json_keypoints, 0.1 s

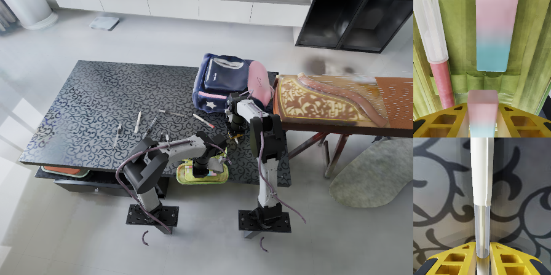R 400 -117 14, -2 0 -100, 30 -95 -1, 10. L 187 50 42, -1 14 -99, -100 -8 0, 19. Camera -175 -9 936, 52 3 -86, 5 -100 -1
{"right": {"points": [401.9, -116.8, 133.5, 395.0, -102.4, 13.6, 404.1, -131.1, 13.4]}, "left": {"points": [188.5, 33.7, 161.1, 167.9, 48.5, 42.2, 207.0, 51.7, 42.3]}}

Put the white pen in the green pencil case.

{"right": {"points": [401.9, -116.8, 133.6, 396.5, -107.2, 13.7, 402.6, -126.2, 13.6]}, "left": {"points": [187.2, 35.1, 154.6, 174.2, 53.5, 36.3, 194.2, 55.1, 36.1]}}
